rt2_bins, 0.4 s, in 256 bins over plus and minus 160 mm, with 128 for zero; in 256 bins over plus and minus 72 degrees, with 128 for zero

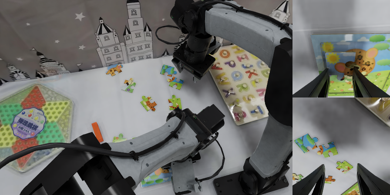R 340 -156 84, -1 -1 -100, -82 -57 1, 53. L 116 -41 27, 0 2 -100, 4 100 2, 39. Camera 7 67 684, 43 -11 -90, -25 -97 0

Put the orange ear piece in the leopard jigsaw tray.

0 128 128 128 128 128 128 114 124 126 127 128 128 128 186
